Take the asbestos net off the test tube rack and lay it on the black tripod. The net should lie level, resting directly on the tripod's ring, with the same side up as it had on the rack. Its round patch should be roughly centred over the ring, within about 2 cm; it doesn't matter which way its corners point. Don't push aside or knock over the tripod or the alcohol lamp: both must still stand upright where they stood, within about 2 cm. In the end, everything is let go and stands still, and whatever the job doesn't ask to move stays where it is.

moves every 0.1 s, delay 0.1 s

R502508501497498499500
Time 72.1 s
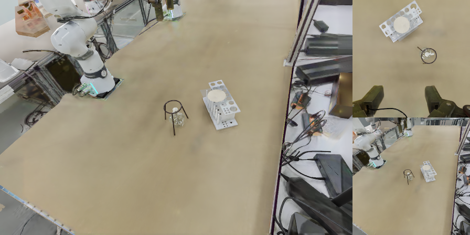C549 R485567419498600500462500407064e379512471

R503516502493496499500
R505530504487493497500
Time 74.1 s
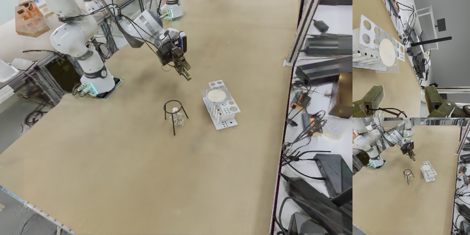C549 R502634423552528419504405469064e399517472

R510521500482490495500
R508516499485492496500
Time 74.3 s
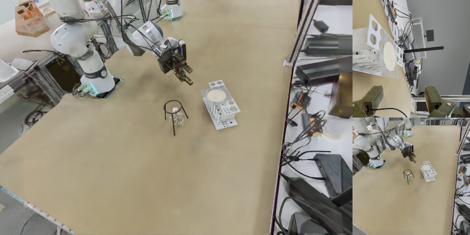C549 R504639423559516421503402483064e409522469

R507513499488493497500
R506507499492495498500
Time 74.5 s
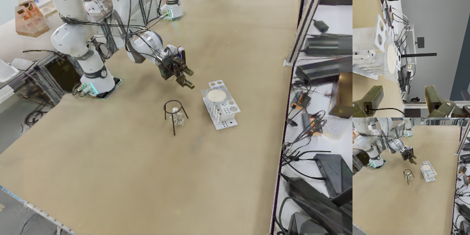C549 R505643423563506423502400493064e416527467

R504504498495497498500
R502501500497498499500
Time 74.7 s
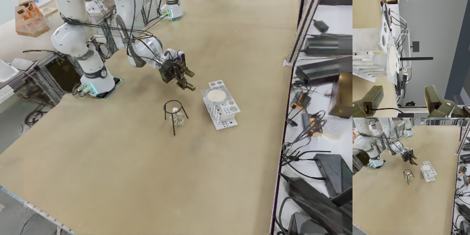C549 R506644423566502425501400498064e420530465

hold
hold
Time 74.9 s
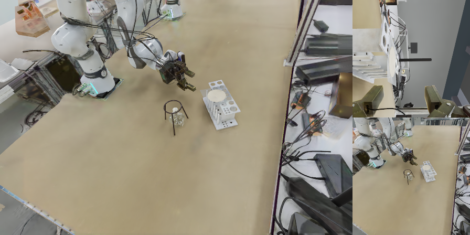C549 R507644423567500425500400500064e421531465

hold
hold
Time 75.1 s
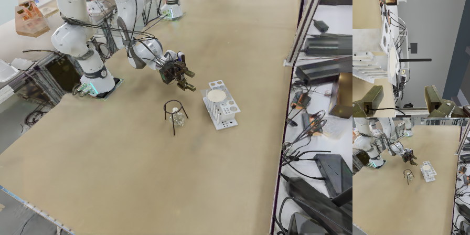C549 R507644423567500425500400500064e422531465

R503507496500500500495
R506514492500500500495
R511521486500500500490
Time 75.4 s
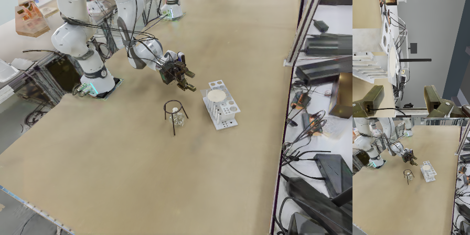C549 R507645423567500426500400500062e422531465

R514521483500500500494
R518515480500500500479
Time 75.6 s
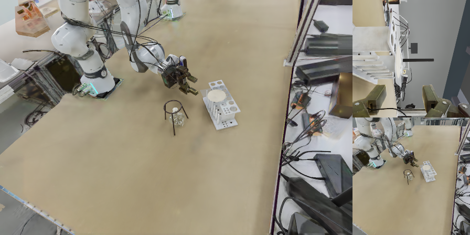C549 R509650419567500425500400500054e426535463

R520510479501500500484
R517505484501500500477
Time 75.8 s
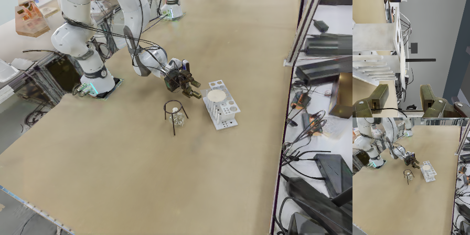C549 R513652415567500425500400500046e428538461

R511503489500500501484
R504502496500500501464
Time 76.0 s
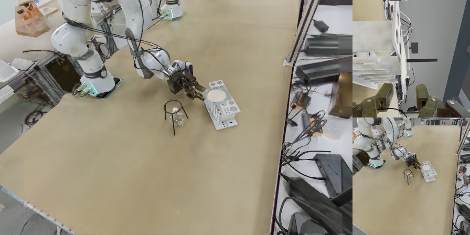C549 R516653411567500425500400500032e429539459

R502502499500500500471
R501501500500500500474
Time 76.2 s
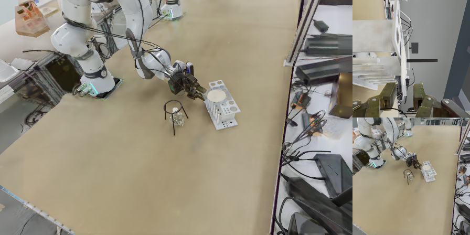C549 R516653411567500425500400500024e429540459

R501501500500500500478
R500501500500500500485
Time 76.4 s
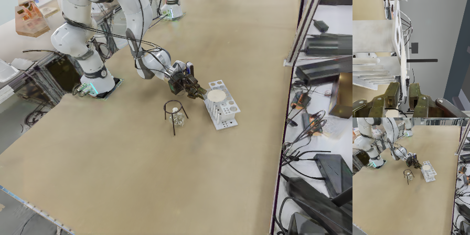C549 R516653411567500425500400500012e429540459

R500501500500500500492
hold
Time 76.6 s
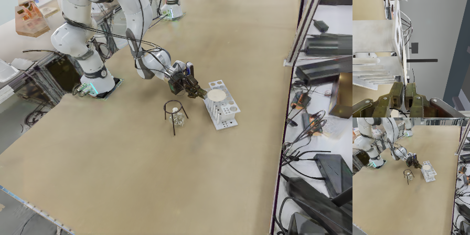C549 R516653411567500425500400500002e429540459

hold
R501495500
R501490500
R500478500
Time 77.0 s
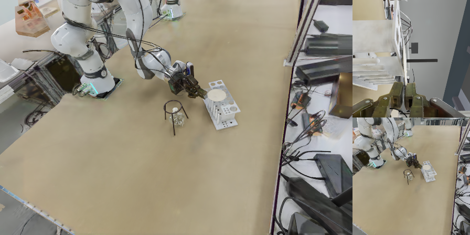C549 R517653411567500425500400500002e429539459

R498471500
R497470500
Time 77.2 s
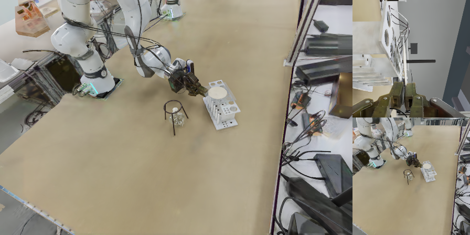C549 R517650411567500426500400500002e427538460

R498475500
R498488500
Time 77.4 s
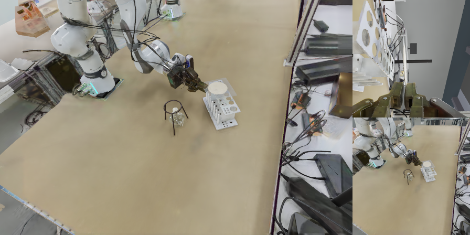C549 R517642411567500426500400500002e422532461

R498496500
R498501500
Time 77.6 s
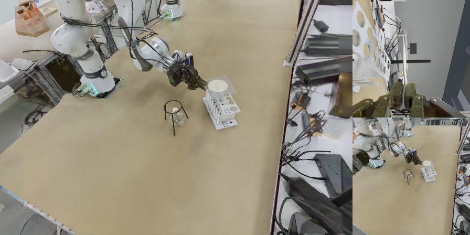C549 R517639411567500426500400500002e420530462

hold
hold
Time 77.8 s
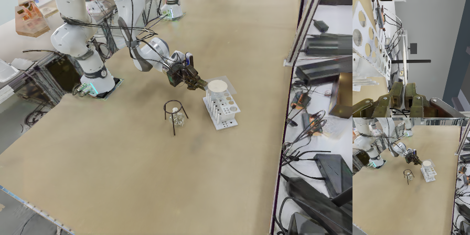C549 R517640411567500426500400500002e420530462

hold
hold
R489498498500504500498
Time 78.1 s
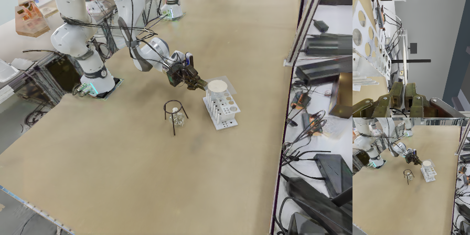C549 R517640411567500426500400500002e420530462

R479496496500508500498
R463494494500512500498
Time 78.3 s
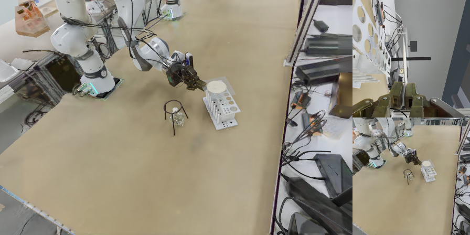C549 R514640410564500423500400500002e419530462

R454493493500514500498
R444495490500515500498
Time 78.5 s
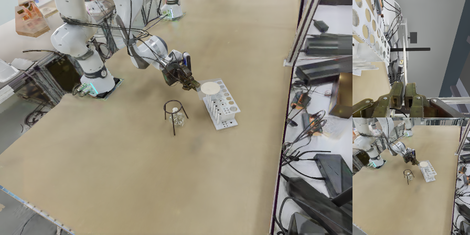C549 R506639408556500417500400500002e418528464

R441496490500516500498
R441499490500516500498
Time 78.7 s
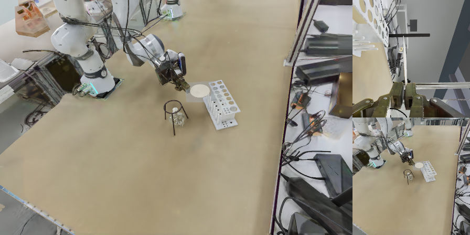C549 R494638406546501411501400500002e416526465

R446500492500515500498
R456501493500513499498
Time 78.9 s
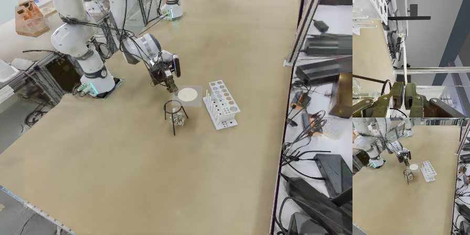C549 R482638404536501407501400500002e414525466

R464502494500511499498
R477502496500508500498
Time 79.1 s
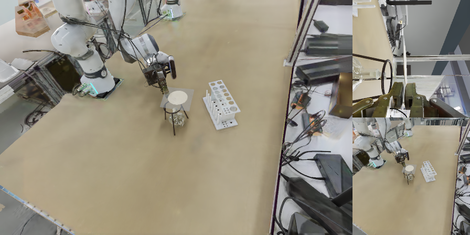C549 R473638402527501404501400499002e414525467

R484502498499506500498
R493501499
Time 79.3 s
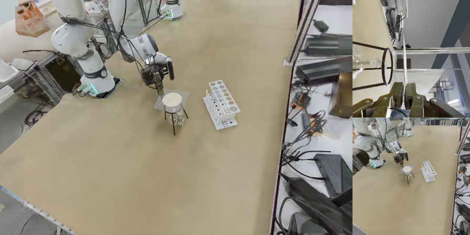C549 R468639402522501402501400500002e414525467

R499501501
hold
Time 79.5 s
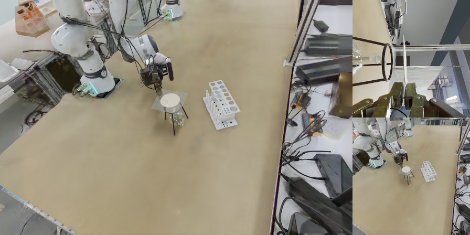C549 R467639401520500402501400500002e415525467

hold
hold
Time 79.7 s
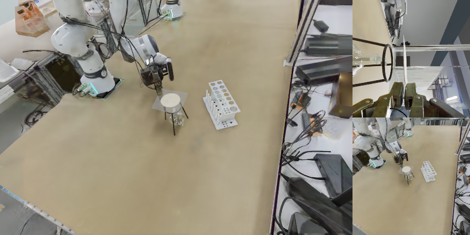C549 R467639402520500402501400500002e415526467

hold
R500506500
R499513499
R499518498
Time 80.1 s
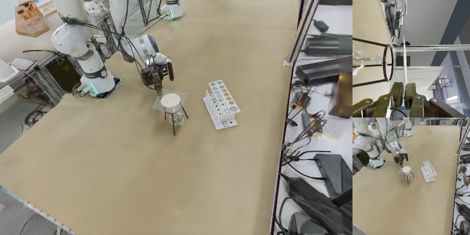C549 R467640402520500402501400500002e416526466

R501517498
R502511499
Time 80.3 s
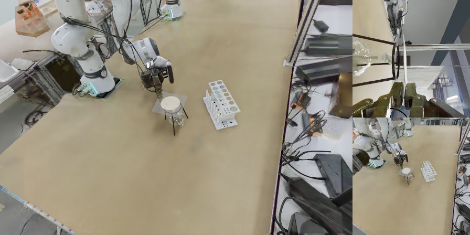C549 R467644401520500402501400500002e419529465

R501507499
R501503499
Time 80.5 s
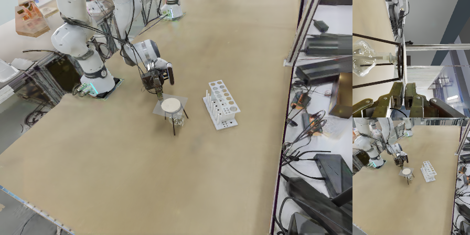C549 R467646401520500402501400500002e421531465

R501502499
hold
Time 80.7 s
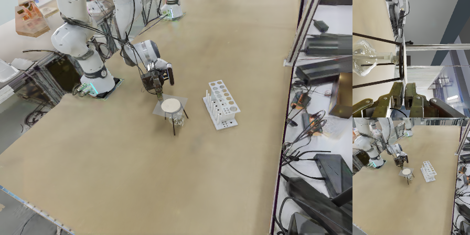C549 R467646401520500402501400500002e422531465

hold
R501501500500499500524
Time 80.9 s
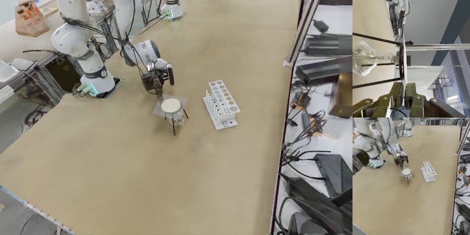C549 R467646401520500402501400500002e422531465

R501501500500499500524
R500501500500500500540
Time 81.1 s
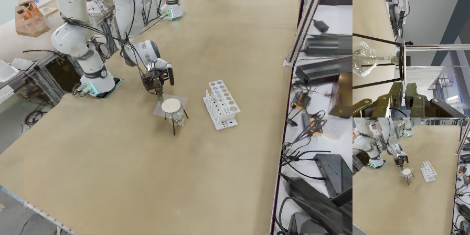C549 R467647401520500402501400500007e422531465

R500501500500500500540
R499500507500500500540
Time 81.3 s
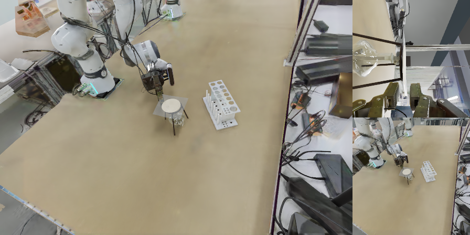C549 R467647401520500402501400500020e422531465

R497499513500500500540
R495496522500500500533
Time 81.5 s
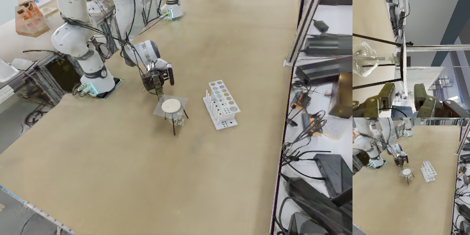C549 R467647403520500402501400500033e422531465

R493493526500500500527
R493483522500500500521
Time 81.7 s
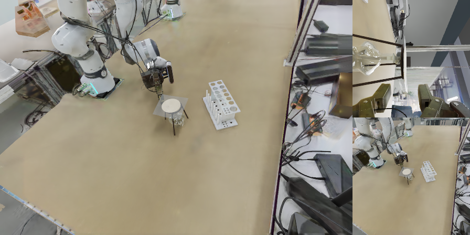C549 R466646407521500402501400500046e422531467

R494476517500501500514
R497483507501501500508
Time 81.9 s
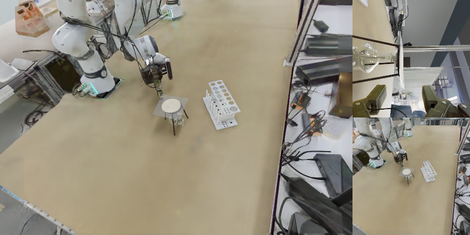C549 R465643412521499402500400501059e419528470

R499496503
R498503499
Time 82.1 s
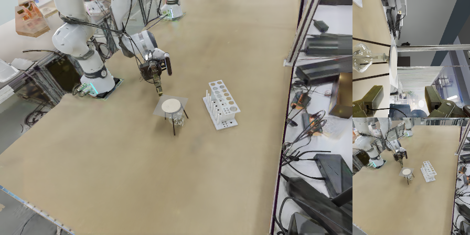C549 R465639413520500402500400500064e416526471

hold
hold
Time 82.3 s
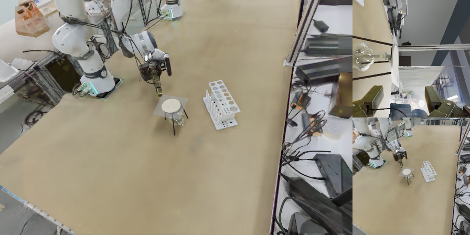C549 R465640413520500402500400500064e416526471

hold
hold
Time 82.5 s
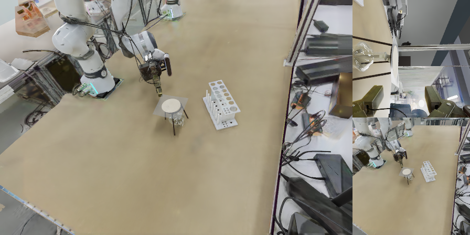C549 R465640413520500402500400500064e416526471

hold
hold
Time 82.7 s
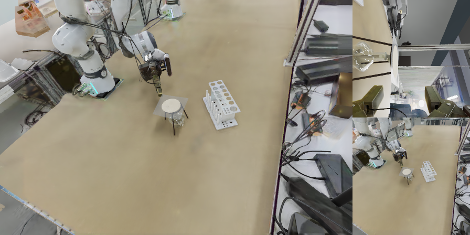C549 R465640413520500402500400500064e416526471

hold
hold
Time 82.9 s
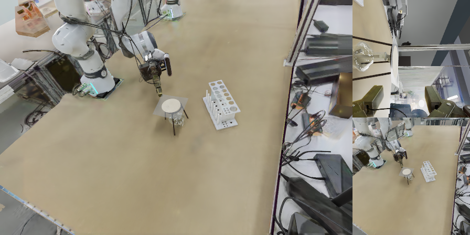C549 R465640413520500402500400500064e416526471

hold
hold
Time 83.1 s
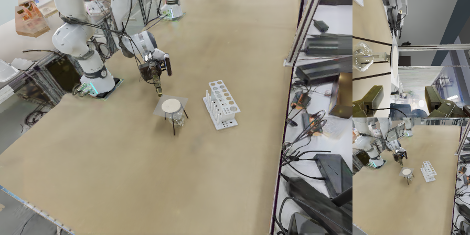C549 R465640413520500402500400500064e416526471

hold
hold
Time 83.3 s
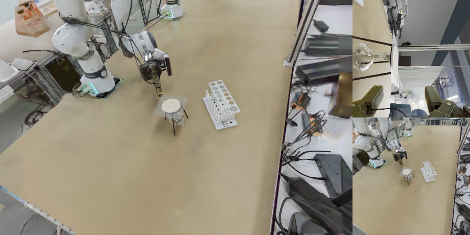C549 R465640413520500402500400500064e416526471

hold
hold
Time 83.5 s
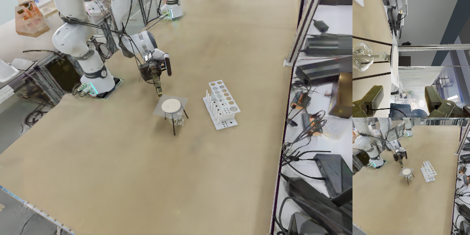C549 R465640413520500402500400500064e416526471

done
